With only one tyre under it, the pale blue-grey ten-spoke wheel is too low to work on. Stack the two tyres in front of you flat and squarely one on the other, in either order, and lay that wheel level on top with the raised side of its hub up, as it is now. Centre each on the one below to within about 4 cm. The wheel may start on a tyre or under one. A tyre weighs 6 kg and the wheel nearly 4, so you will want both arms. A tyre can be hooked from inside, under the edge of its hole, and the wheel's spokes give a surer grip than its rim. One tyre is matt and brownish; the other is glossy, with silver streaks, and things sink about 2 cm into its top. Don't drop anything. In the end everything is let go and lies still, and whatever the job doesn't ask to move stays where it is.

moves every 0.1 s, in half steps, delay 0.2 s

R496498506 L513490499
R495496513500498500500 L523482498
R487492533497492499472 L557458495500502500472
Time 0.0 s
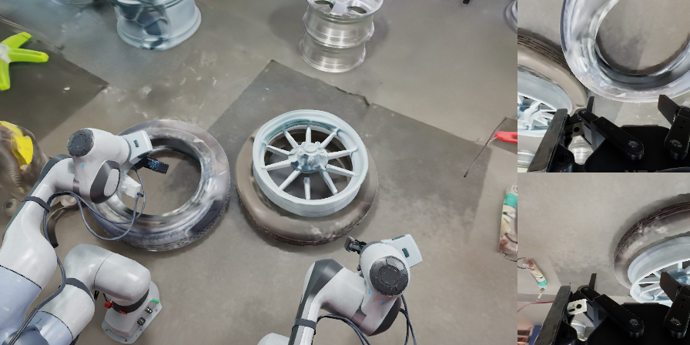C558 R581739336522586545410501543088e504701206 L418743410522588542409503541088e369701269

R478486552497488499472 L591434493498504501472
R470478578495484498473 L630410495498506501473
R465474596495480498487 L654400494494508501489
R464472612494478501500 L669400503492510502500
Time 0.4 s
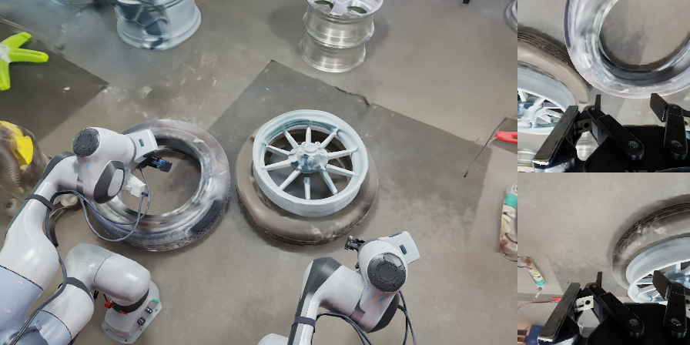C558 R579739339522587545408503539060e506699207 L427737409522587543410501543059e369698271

R464474623494476501500 L675406511490512502500
R466476631493474503500 L679416520489514505500
R467478637492472502500 L683424527489518505500
R469480642492470502500 L686432535487520506500
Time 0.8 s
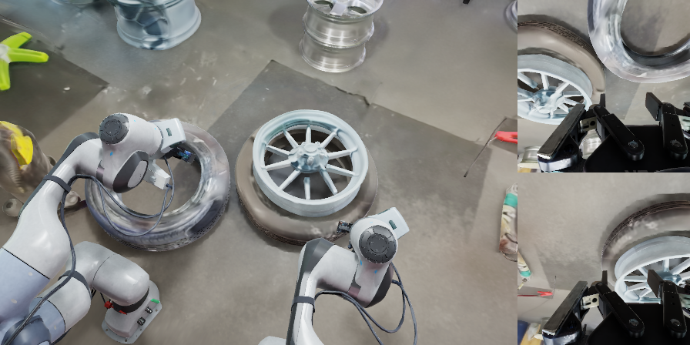C558 R574737353519588544405506529060e514690215 L450723409522588543412499548060e373689281

R472482648492468502500 L688440538487524506500
R474486658489464501500 L689452546486528509500
R477490663489462501500 L690460553486530509500
R481496672487456501500 L686476563488536512500
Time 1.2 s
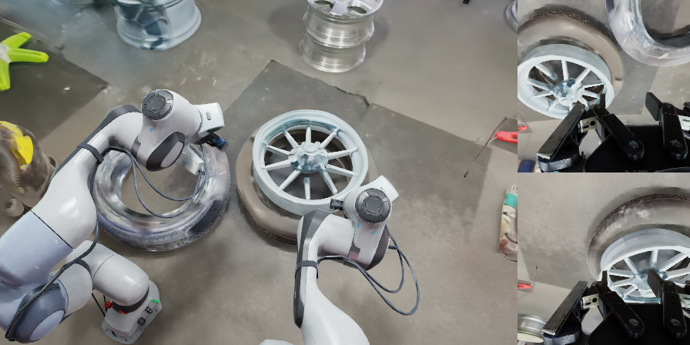C558 R570736371514590542401508515060e522680231 L475715413523590538418496558060e384679299

R486502679487454501500 L682488574490542516500
R495512679485450500500 L668506585491550519500
R499518677484448499500 L658520592492554521500
R505524667482446500500 L638538597492556521500
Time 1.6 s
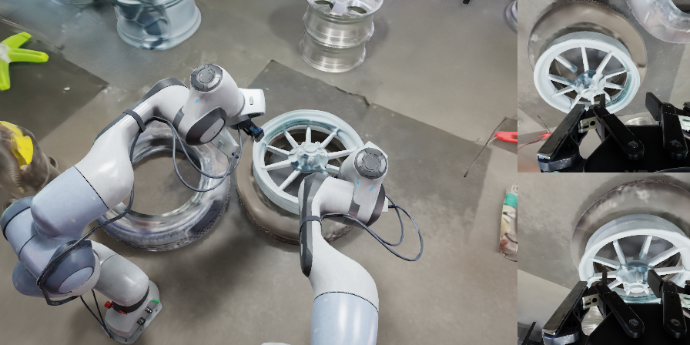C558 R567737394507592539401510492060e530674253 L501714421524593529431495572060e398674321

R507526658482446500500 L623550597492558521500
R513530642482444500500 L600562592492560521500
R516532629484444499500 L581568588492560521500
R521536612484444499500 L559576583494560520500
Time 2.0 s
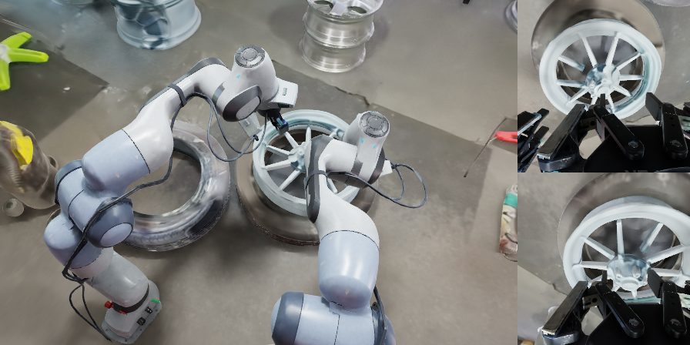C558 R569743415499595531407510465060e535676279 L519723434521596518454493589060e414679345

R526538598484446499500 L543582579494560520500
R531542580484446499500 L524590575494560520500
R536544567487446500500 L511596572494560520500
R539550550487444500500 L494602567494560520500
